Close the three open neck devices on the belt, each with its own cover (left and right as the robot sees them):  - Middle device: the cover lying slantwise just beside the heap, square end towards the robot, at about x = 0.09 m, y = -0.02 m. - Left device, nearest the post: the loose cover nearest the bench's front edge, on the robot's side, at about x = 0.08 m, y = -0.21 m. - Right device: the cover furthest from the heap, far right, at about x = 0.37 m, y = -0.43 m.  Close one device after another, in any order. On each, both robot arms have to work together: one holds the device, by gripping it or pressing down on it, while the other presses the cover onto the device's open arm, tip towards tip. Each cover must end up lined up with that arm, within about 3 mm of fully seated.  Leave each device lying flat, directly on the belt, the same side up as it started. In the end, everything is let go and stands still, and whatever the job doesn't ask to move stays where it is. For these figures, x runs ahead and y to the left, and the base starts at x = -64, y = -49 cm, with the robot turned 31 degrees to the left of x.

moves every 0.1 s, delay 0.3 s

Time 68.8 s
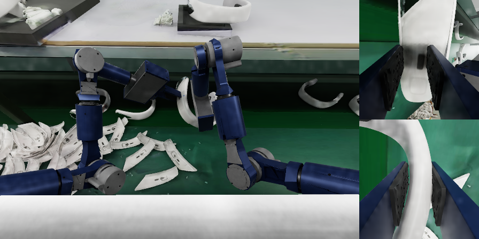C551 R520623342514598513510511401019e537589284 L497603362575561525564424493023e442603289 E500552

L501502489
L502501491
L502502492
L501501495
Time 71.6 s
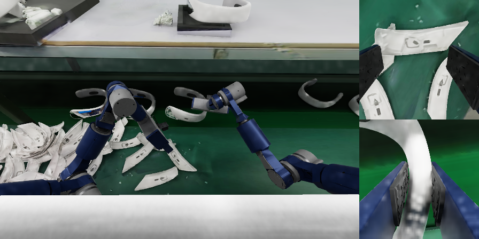C551 R532651393503578562599507487019e574608291 L485642327533594501546485412066e424615286 E500552

R498519517505497496490 L501524484502505504500e501513479
R500521510506499496490 L500514493e507509481
R501520507506501497490 L500503497
R500516504504501498490
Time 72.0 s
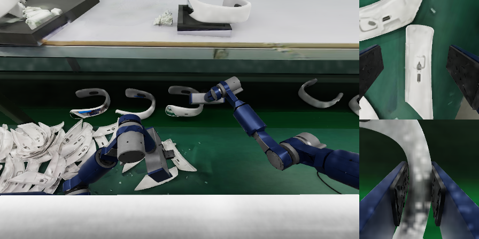C551 R528657408497577564600502503019e571599299 L486650308520598505528499404066e424620279 E500552

R500511502
R500504501 Le507502492
Le507502491
hold
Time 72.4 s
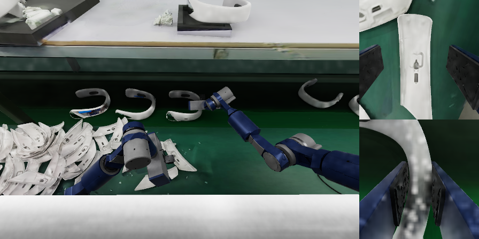C551 R528666411500572569600497504019e569599298 L485653306518598504527499404066e425622274 E500552

hold
hold
hold
R500499501500500500527 L500505500499500501495
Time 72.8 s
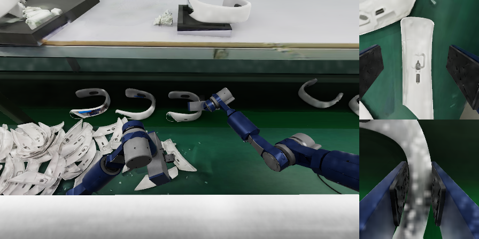C551 R528666411500572569600497504019e568598298 L486652307519598505527500404066e427622273 E500552

R500499501500500500527 L500510500499500503495
R501500500500500499514 L500515499499500504500
L501520499499500504500e508503487
R499497497 L501520499e508505483
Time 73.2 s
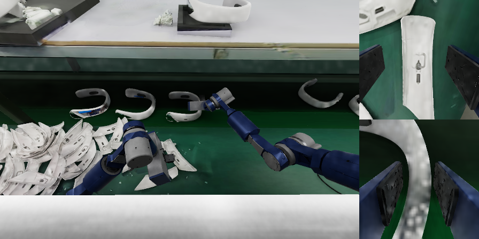C551 R528666411500572570600497503038e568598298 L485654307518598504527499404063e427623273 E500552

R500494495 L501519498
R501490490 L499516499
R501486485 L500512500
R501483481 L499506500500500501460e509502488
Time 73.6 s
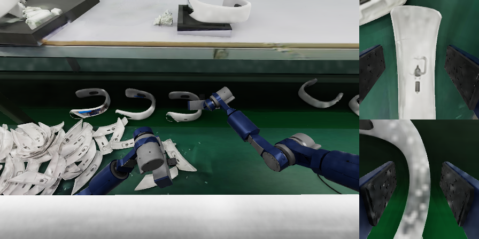C551 R528664411500571570600497503045e569599298 L486661307514599503527500404062e429624269 E500552

R501481480 L500501500500500501460e513501487
R501484484 L500500499499499500460
R501488489 L500500500500500500460
R501494495 L500500499500500500460
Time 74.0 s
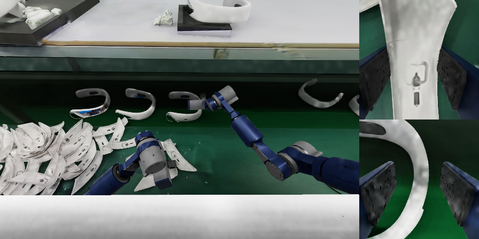C551 R527657404500571570600497503045e572605294 L485666307513599504527500404043e429625266 E500552

Le505500495
Le505499496
hold
hold
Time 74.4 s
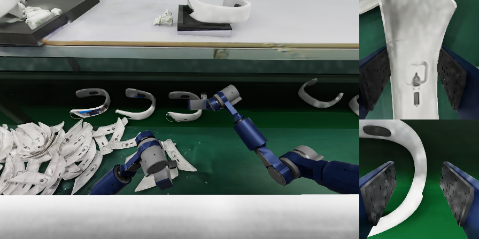C551 R528652401500571570600497503045e574608292 L486666307513599503528500404043e430626264 E500552

hold
R493494493500497504526 L500491500
R487488487500494509526 L500482500
R478479480500490514506 L500472501
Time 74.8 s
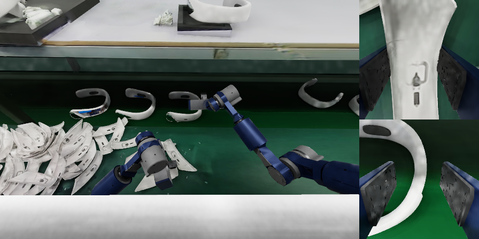C551 R528653400500571570600497503045e574608292 L486666307513599503528500404043e431625264 E500552

R472474473499487518500 L500464502
R472473470499487519500 L496463508498499494490e518489505
R473473470499487519500 L492465513496497488490e512491505
R472473470499487519500 L488468518493495482490
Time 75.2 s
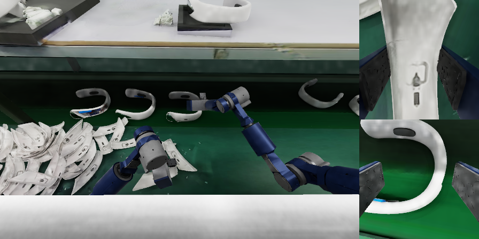C551 R520646393480570569598513516071e580612288 L485658306512599502527499404043e434624265 E500552

R472473471499487519500 L485470524492495478490
R471472470498487519500 L483470526491494477490
R472472471498487519500 L483470526491494478490
R472472471499487519500 L483469526492494478490
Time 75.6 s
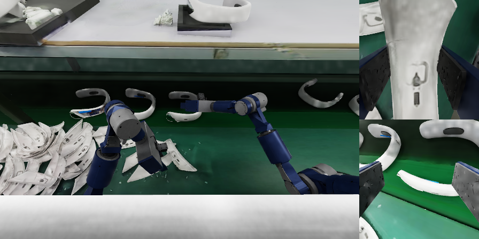C551 R507634380447560560585540534071e589617283 L481644312533594496531485406043e438620269 E500552

R472472470499487519500 L483469526492494477490
R471472470499487519500 L483469527492494477490
R472471470499487519500 L482469528491494477490
R472471471498487519500 L482469526492494477490
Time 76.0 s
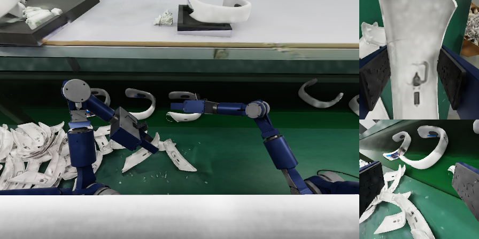C551 R494622366421542545561562549071e592620279 L474630324564576489530462413043e437614278 E500552

R471470470498487519500 L481469527492494477490e475490520
R472473473499488518500 L481469527492495477490e473490518
R473475476499489516500 L481470527491494477490
R474483486498493510500 L481469527491494478490
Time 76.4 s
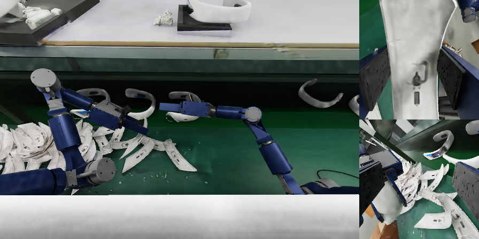C551 R482609354405517527530576557071e588622275 L467617335587547488520441421043e430608288 E500552

R474490494499496506500 L480470527491494478490
R474495500500498502500 L480470527492494477490
R474498503 L480471527491494477490
R481498503 L485476520493495483490
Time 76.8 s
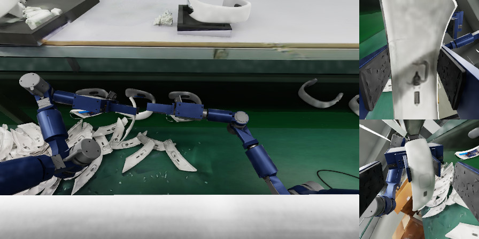C551 R471601346401499514507581558071e579622274 L458604347599513492504427432043e420603295 E500552

R486498501 L489483515496496488490
R493499501 L495492507498498494490
R498499500
hold
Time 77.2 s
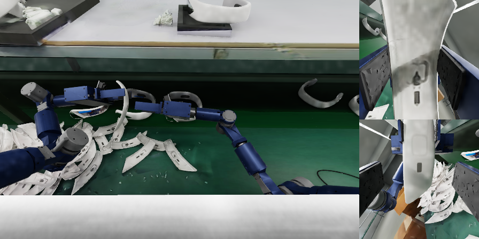C551 R461601346401498513506581558071e572620275 L451593357599483500486421440043e413600299 E500552

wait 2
R496499501500499502500
R491499502499498503500
R486498502498497503500
R482498502499497504500
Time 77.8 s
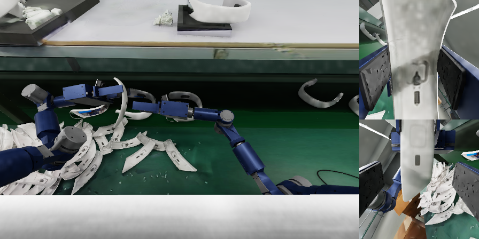C551 R460601346401498512505581558071e570619276 L450591359598480502485421441043e412600299 E500552

R483497502499498503500
R484498502498498502500
R486498501
R488498501
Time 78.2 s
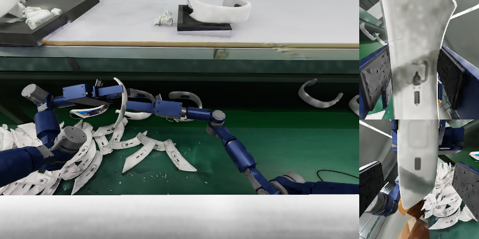C551 R453601347401493509499582557071e565616278 L450591359598480502484421441043e412600299 E500552

R493498501500500500460
R498499500500500500460
R500499500500500500460
R500499500500500500460
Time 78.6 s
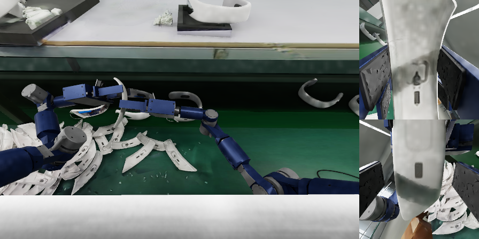C551 R448600347401492507497583556060e560613280 L450591359598479502484421441043e412600299 E500552

R500500500500500500460
R500500500500500500460
hold
hold
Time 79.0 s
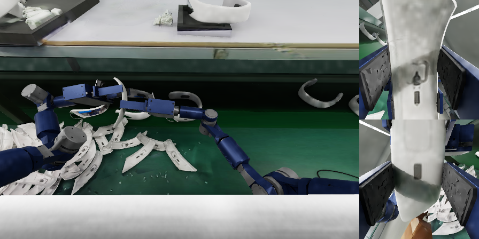C551 R448600347401492507497583556047e560613280 L450591359598479502484421441043e412600299 E500552

hold
hold
L500500500500500500520
L500500500500500500520
L500500500500500500513
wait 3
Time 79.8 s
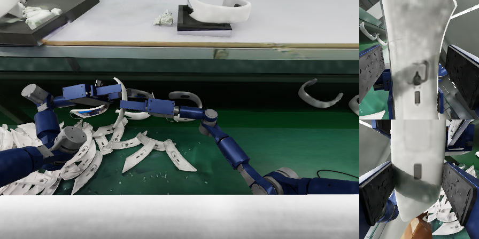C551 R448600347401492507497583556047e560613280 L450591359598479502484421441063e412600299 E500552

L497500500
L495500500
L484503500
L473505500
L469508502499497503500
L468511504499494506500
L473515507499489512500
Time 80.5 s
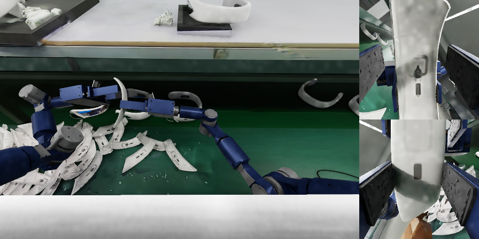C551 R448600347401492507497583556047e560613280 L445593358598480502485421441063e409600299 E500552

L478517510498485517500
L481518511498483518500
L482519511498483519500
L482519510497483519500
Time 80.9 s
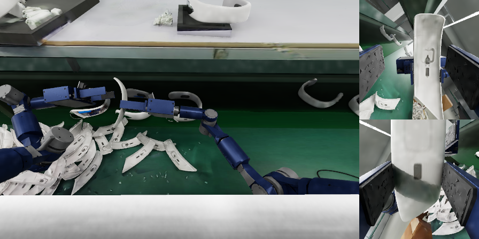C551 R447600347401492507497583556047e560613280 L432597361599493514503420441063e403601298 E500552

L481519510497482519500
L480519511498483519500
L481519511498483518500
L481520512497483518500
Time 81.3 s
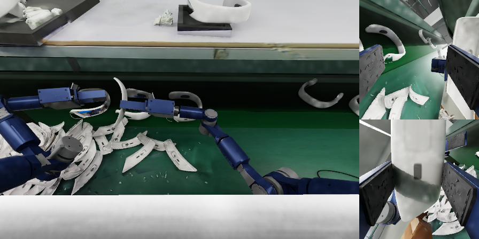C551 R448600347401492507497583556047e560613280 L424605366589522539541424450063e408606294 E500552

L481522514497483519500
L480527525498483519493
L480533534498483519493e512510487
L480537540497482519500e512508488
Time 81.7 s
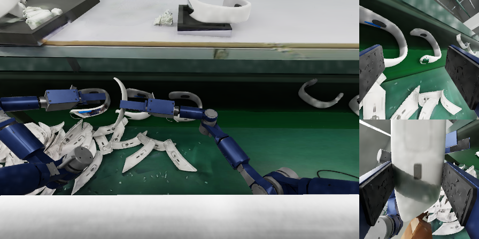C551 R447600347401492507497583556047e560613280 L415614372566547559572439468063e414611290 E500552

L480539542497483519500
L481539543498483519500
L480538544498483519500
L480538543497483519500
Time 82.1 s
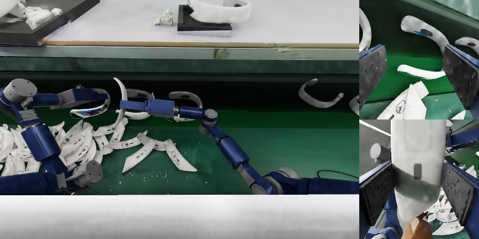C551 R447600347401492507497583556047e560613280 L406628387532564570592463492057e420614285 E500552

L480536544498483519500
L485526534499488516500
L489518525499492512500
L494509513499496506500
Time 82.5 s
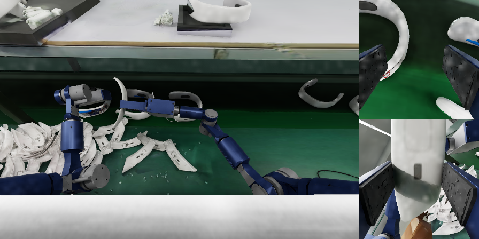C551 R447600347401492507497583556047e560613280 L396648406493571570597490520057e426612286 E500552

L500500504
hold
hold
hold
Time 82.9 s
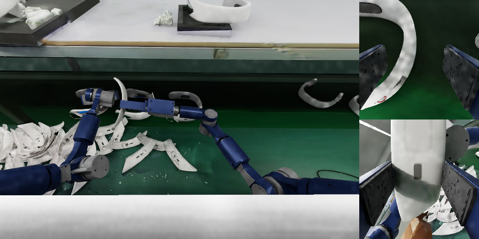C551 R447600347401492507497583556047e560613280 L394656414477570567595503529057e425607291 E500552

L499497502e498500501
L498490507502500500500e491501502
L497481513505499499500e483502504
L498476516506500499500e476502505
L499474516505501500500e469500506
L501477515505501500500e464499507
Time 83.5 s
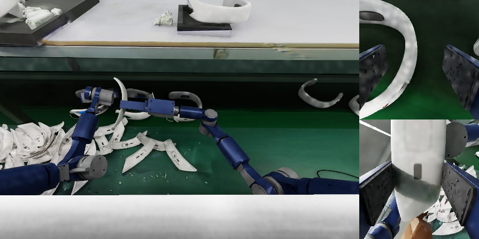C551 R447600347401492507497583556047e560613280 L394652417477569569595503530057e422607292 E500552

L504484511503501500500e461497506
L505493504e460495505
L505504497499501500500e461494503
L502514491497501501500e462493501
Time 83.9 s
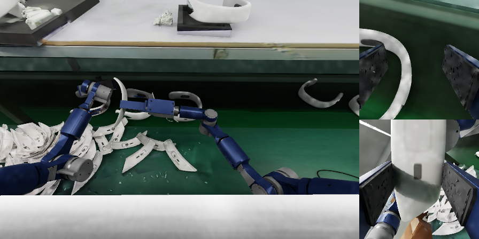C551 R447600347401492507497583556047e560613280 L394643423478563574596499529057e409607295 E500552

L498521486495500502500e465492501
L494525483495500502500e470492500
L492524483495499501500e475493499
L492520485495498501500e483493500
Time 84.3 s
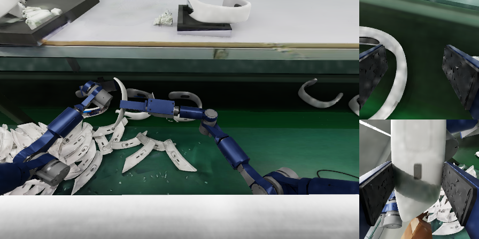C551 R447600347401492507497583556047e560613280 L396645421478565573596500529057e393605296 E500552

L494512491497499501500e490496500
L498505496e496499499
hold
hold
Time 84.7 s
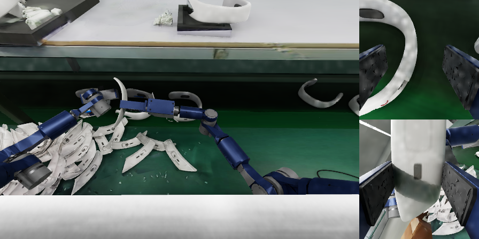C551 R447600347401492507497583556047e560613280 L394655415476570568595504530057e384602296 E500552

hold
hold
L498502504500500500486
L496506508500500500486
L494510513500500500494
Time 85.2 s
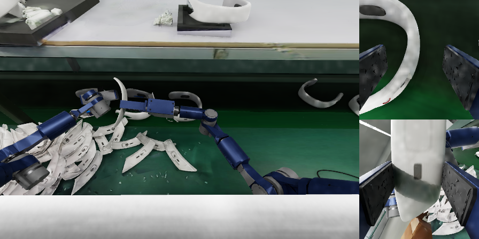C551 R447600347401492507497583556047e560613280 L393655414475570567595504530057e383602296 E500552

L492513516
L494513516
L495513515
L497510513
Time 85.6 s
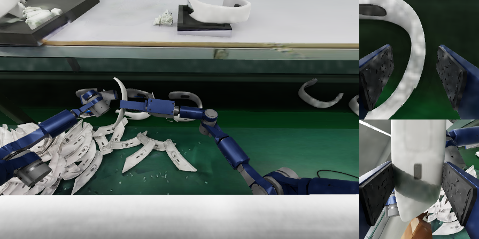C551 R447600347401492507497583556047e560613280 L390659418475570567595504531043e385600298 E500552

L498508511
L500503506501500500460
L501499502500500500460
L500500500500500500481
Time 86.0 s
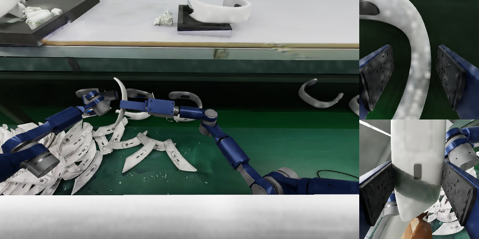C551 R447600347401492507497583556047e560613280 L387665424475570567595505531043e390596302 E500552

L501499500500500500482
L500499500500500500482
L499499500500500500482
hold
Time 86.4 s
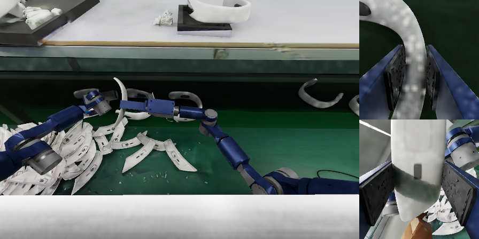C551 R447600347401492507497583556047e560613280 L387665425475570567595504532019e392595304 E500552

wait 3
R505498497498501498490 L500493499
R510497495496501497490 L501486499
R518496493494502495490 L499478497
R522496490492503493490 L498471495
R523496489493503492490 L500469485498503499490
R524496489492503492490 L500471475497506498490
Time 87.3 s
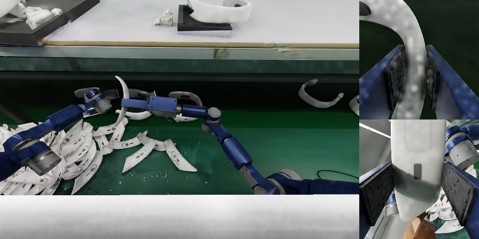C551 R451598346401495509500585552047e563615279 L389662424476570567595503531019e390596303 E500552

R524496489492504492490 L502471463495509497490
R524496489492504492490 L501472454493511497490
R524495489492503492490 L500474451493511496490
R524495490492503492490 L501473451493511496490
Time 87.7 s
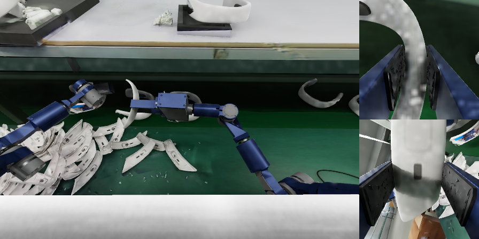C551 R461596342401508514513591539047e574619278 L390647417482573566597502524019e378596298 E500552

R523496490492503492490 L507475453493509496490
R523496490492503492490 L510478456493505496490
R524495489492503493490 L525485464492494495490
R524494488492503493490 L538490471492485495490
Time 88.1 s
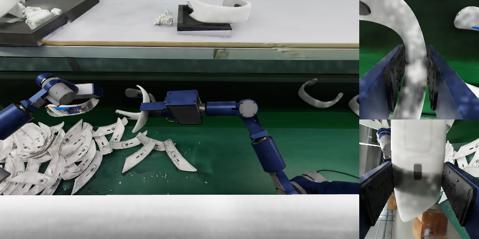C551 R470595336404522516525593525047e582619279 L392636395497580559600498508019e361594290 E500552

R523495489492503492490 L547492475492481495490
R523495490492503492490 L551493477492478495490
R524494490492503492490 L552494478492477496490
R524494489492503492490 L551494478492477496490
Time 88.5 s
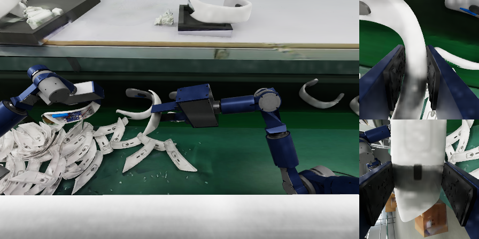C552 R483595332408535515537592511047e589619285 L404633381495587549597492523019e367594293 E500552

R523494489491503493490 L552494477492478495490
R523494489491503493490 L553494477492478495490
R524494489492502492490 L553494477492477495490
R524494489492502492490 L553494477492477495490
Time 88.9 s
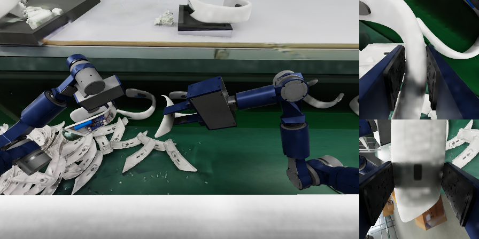C552 R493593327414548514548588497047e592613292 L427630371487593535582491556019e391595304 E500552

R519496490492503493490 L552494476491478495490
R515499492493503494490 L552494476492478495490
R500507496496501496490 L552495477492477495490
R487514500498500498490 L553494476492477495490
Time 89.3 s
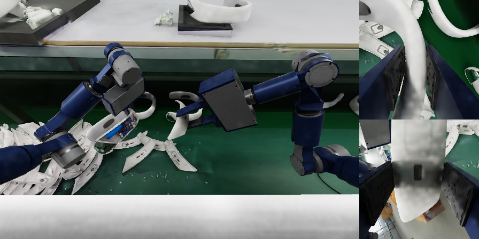C551 R501589321421560511558580483047e591605297 L447627360484597517557495582019e415590307 E500552

R479518502 L542495481493483496490
R474521503 L530496486495488497490
R479517502 L515497493498494498490
R486512501 L504498499
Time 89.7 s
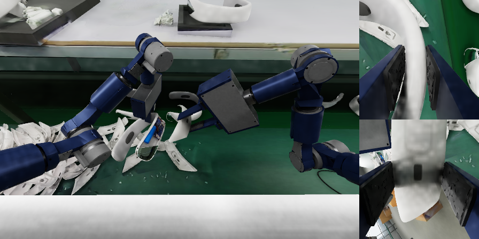C551 R501592321424564510561576478047e590604298 L469625351489599500526503597019e435583306 E500552

R493506501
R498501500
hold
hold
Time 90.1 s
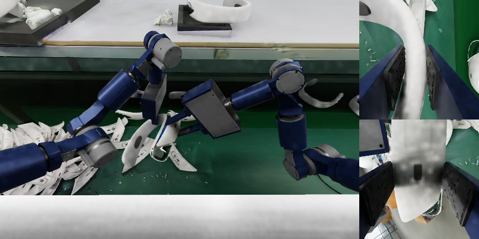C551 R493599322424564509561576477047e586607295 L474624348490599496517506598019e440580305 E500552

hold
R498500502500500502490
R495500503499499504490
R495501503499499504490
R495502503499499504490
R496504501
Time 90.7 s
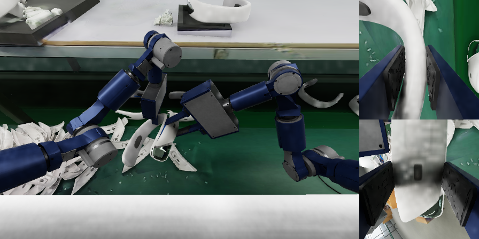C551 R492599322423563509560577478047e586608294 L474624348490599496517506598019e440580305 E500552

R498506499
R499504499
hold
hold
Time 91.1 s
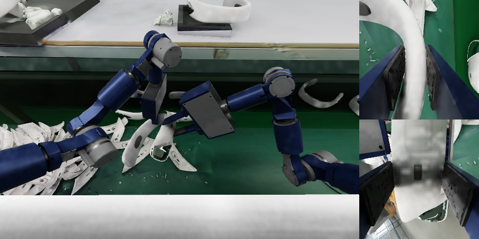C551 R490600323420559507557579477047e586610292 L474624348490599496517506598019e440580305 E500552

hold
R499498501
R498496501
R497496501
R497497501
hold
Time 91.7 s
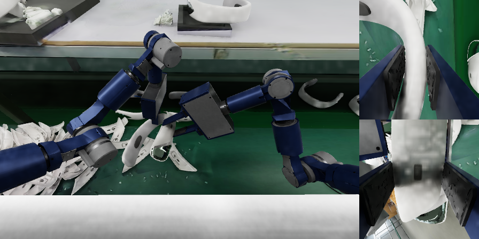C551 R489601323420559507557579477047e586611291 L474624348490599496517506598019e440580305 E500552

R500500500
hold
hold
hold
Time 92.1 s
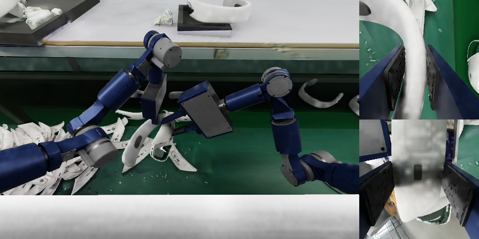C551 R488600323420559507556579477047e585610291 L474624348490599496517506598019e440580305 E500552

hold
R503505498
R506509497
R503507498
R498504499
R498502500
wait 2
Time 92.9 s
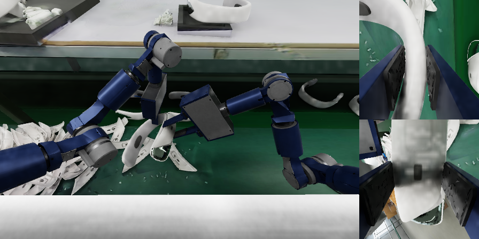C551 R490603322420560507557579477047e587612290 L474624348490599496517506598019e440580305 E500552

hold
R499500500
R498501500
hold
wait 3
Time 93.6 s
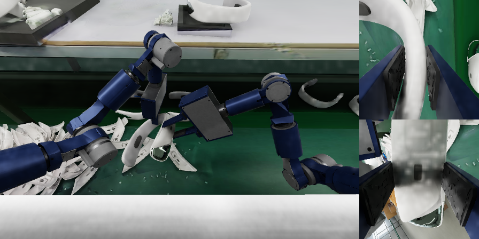C551 R489603323420559507557579477047e586612290 L474624348490599496518506598019e440580305 E500552

R500500499
R501501499
R501503499
R502503499
R502502499
R501502500
hold
